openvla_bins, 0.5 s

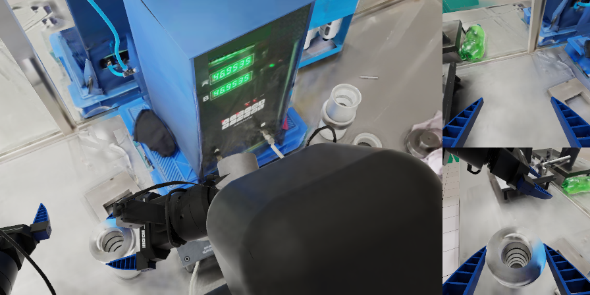R -201 174 787, -86 33 40, -12 -87 47, 81. L -407 134 820, -18 -44 88, 98 -19 10, 102. Camera 955, 0 -48 -88

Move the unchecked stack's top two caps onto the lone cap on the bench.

128 128 129 128 128 128 255 128 128 128 128 128 128 255
